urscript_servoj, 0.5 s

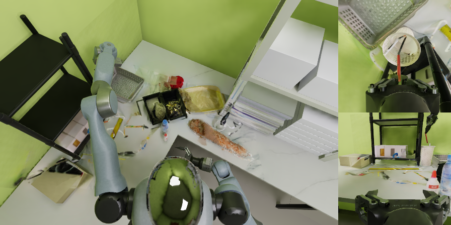R joints -89 59 23 113 13 7 -53, 266 -13 70, 29 93 -20, 95 -30 0, 103. L joints 126 79 -34 -36 -58 24 76, 650 458 252, -5 48 -88, -92 -37 -15, 8. Camera -4 18 1211, 44 -1 -90, 1 -100 1
servoj([-1.5560, 1.0366, 0.4042, 1.9690, 0.2341, 0.1232, -0.9296]) # right
rq_move(0) # right
servoj([2.2048, 1.3728, -0.5910, -0.6301, -1.0111, 0.4205, 1.3326]) # left
rq_move(236) # left

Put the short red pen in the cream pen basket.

servoj([2.3473, 1.3511, -0.6141, -0.5735, -1.0221, 0.4022, 1.2224]) # left
rq_move(255) # left
